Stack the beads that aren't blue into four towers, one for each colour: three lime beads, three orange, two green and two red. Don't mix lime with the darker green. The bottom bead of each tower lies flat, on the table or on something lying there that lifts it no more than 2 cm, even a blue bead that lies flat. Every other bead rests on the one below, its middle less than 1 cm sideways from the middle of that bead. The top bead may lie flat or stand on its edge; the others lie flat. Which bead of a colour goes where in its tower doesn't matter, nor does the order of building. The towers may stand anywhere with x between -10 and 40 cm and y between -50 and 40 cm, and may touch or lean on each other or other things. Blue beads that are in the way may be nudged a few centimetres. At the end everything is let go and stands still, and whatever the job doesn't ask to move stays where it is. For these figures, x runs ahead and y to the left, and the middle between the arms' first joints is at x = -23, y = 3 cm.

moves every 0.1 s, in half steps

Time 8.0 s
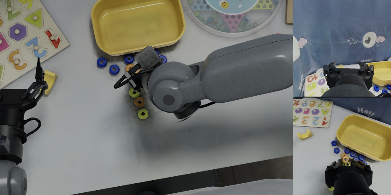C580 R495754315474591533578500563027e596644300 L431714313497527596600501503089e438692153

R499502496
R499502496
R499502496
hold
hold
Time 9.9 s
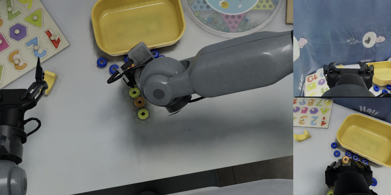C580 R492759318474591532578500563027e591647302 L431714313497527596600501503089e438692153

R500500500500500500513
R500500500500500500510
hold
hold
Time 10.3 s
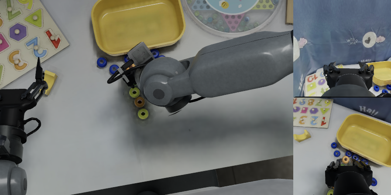C580 R492759318474591532578500563038e591647302 L431714313497527596600501503089e438692153

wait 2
R500474500
R500446500
R508454471502514502500
R519478438502528502500
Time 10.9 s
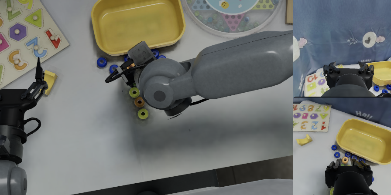C580 R493752316476590536582500557038e592646301 L431714313497527596600501503089e438692153

R528512389498536500500
R528524375496540499500
R514526393494528501500
R507524422496516501500
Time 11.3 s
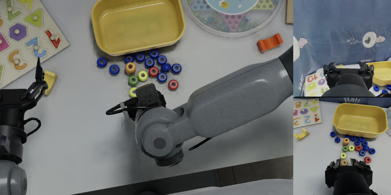C580 R498756297485591540594500535038e588657299 L431714313497527596600501503089e438692153

R503514464500508500500
R501508480e485500506
R499500496e491490507
hold
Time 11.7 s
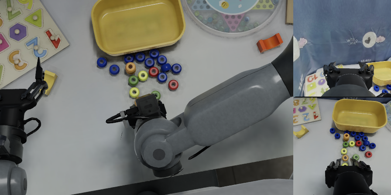C580 R499757293486591540594500533038e585659299 L431714313497527596600501503089e438692153

R499498504
R500498502
hold
R499510506
R497522510
R498526512
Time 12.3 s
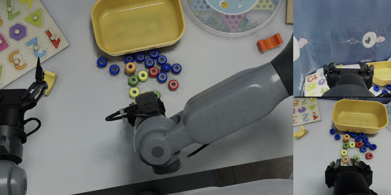C580 R498759295486590540595501533038e585659300 L431714313497527596600501503089e438692153

R499524508e487494508
R500522502e484492510
R500516502
R500512502
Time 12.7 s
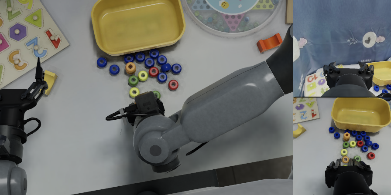C580 R498763296486591540594500533038e583659301 L431714313497527596600501503089e438692153

R500510500
R500506500
R500504498e495496503
R501504496
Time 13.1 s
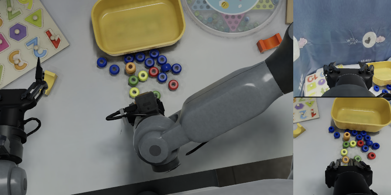C580 R498764295486591540594500533038e582659301 L431714313497527596600501503089e438692153

hold
hold
hold
R500500500500500500471
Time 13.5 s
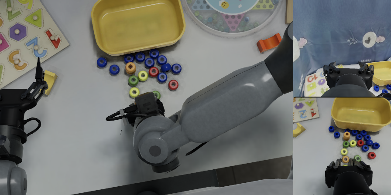C580 R498764295486591540594500533034e582659301 L431714313497527596600501503089e438692153

R500500500500500500471
R500500502500500500480
R500500502500500500483
R500500500500500500483
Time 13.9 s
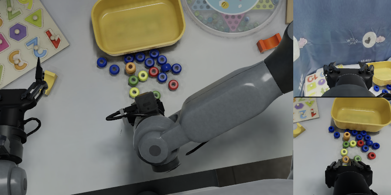C580 R498764296486591540594500533027e582658301 L431714313497527596600501503089e438692153

R500500500498500500483
R500472500
R500446500
R494440527502492502490
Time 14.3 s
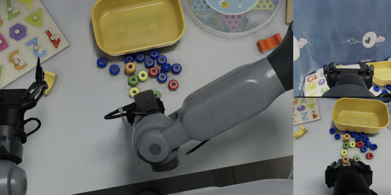C580 R497758295485591538594501534027e583655302 L431714313497527596600501503089e438692153

R491450551502486500490
R492456580502484500490e524428514
R487458589502482500490e527426510
R496470582504486501490
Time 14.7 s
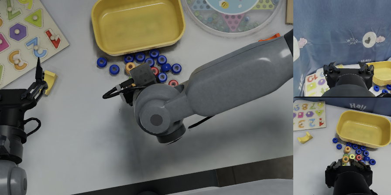C580 R494751308480591536588501547027e587644304 L431714313497527596600501503089e438692153

R497484560502492500490
R504494531
R502496514
hold
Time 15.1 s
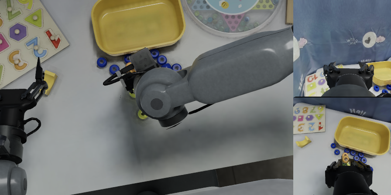C580 R494749313479591536587500549027e589641304 L431714313497527596600501503089e438692153

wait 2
R496508512
R491516523
R488518527
R485518520
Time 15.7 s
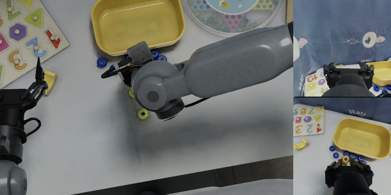C580 R493752318479591537587500549027e588641304 L431714313497527596600501503089e438692153

R491516509
R496516499
R499514494
R501512496
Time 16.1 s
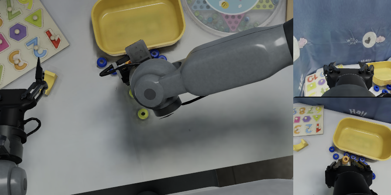C580 R492754319479591536587500549027e586642305 L431714313497527596600501503089e438692153

R501506496
R499504496
R499504496
R499504496
R501502496
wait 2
R500502498500500500515
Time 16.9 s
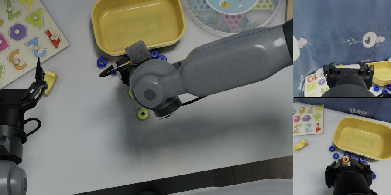C580 R492754319479591536587500549028e586643305 L431714313497527596600501503089e438692153

R500500500500500500515
R500500500500500500513
hold
hold
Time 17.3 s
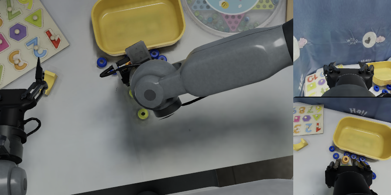C580 R492754319479591536587500549041e586643305 L431714313497527596600501503089e438692153

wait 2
R500472500
R500446500
R501462478496500497500
R508496457491500495500
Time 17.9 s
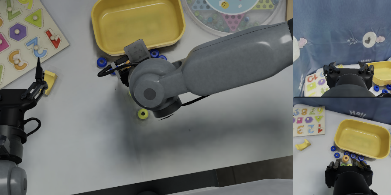C580 R493749315481592534587500548041e587640305 L431714313497527596600501503089e438692153

R510528431483500491500
R512542421481500489500
R507540436485498492500
R504532458489498494500
